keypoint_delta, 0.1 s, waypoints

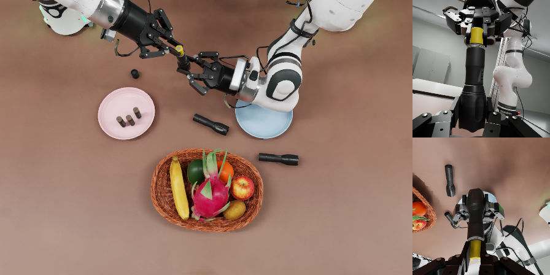R -91 706 491, 69 72 -5, 29 -21 93, 18. L -81 804 506, -93 -30 22, 29 -20 94, 38. Camera 1050, -2 94 33, 100 2 0

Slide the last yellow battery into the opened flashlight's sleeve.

R500500501493505475507495521 L499501500488509466510494537
